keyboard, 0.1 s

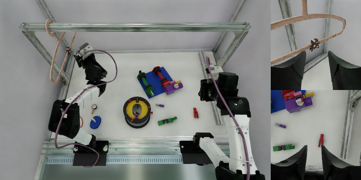R 315 698 390, -8 67 74, 99 0 10, 30. L -322 602 586, -70 -27 65, 69 -5 72, 45. Camera 969, -3 86 51, 100 4 0

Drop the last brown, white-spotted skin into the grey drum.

L> a8 f5 w11 j2
